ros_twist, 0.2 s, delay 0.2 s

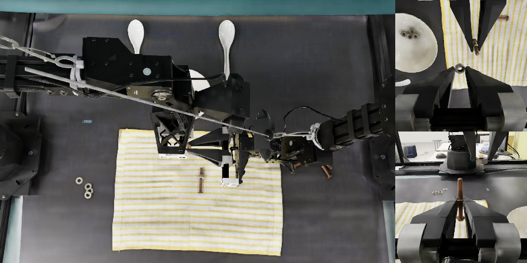R 2 26 103, -1 100 3, 100 1 -1, 4. L 27 47 165, -1 -6 -100, -100 2 1, 12. Camera -162 6 797, 27 1 -96, 2 -100 -1

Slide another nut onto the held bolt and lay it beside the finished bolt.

right_twist: {linear: {x: 0.000, y: 0.000, z: 0.000}, angular: {x: 0.00, y: 0.00, z: 0.00}}
right_gripper: {position: 0.000}
left_twist: {linear: {x: -0.023, y: -0.003, z: -0.014}, angular: {x: -0.01, y: 0.01, z: 0.05}}
left_gripper: {position: 0.000}
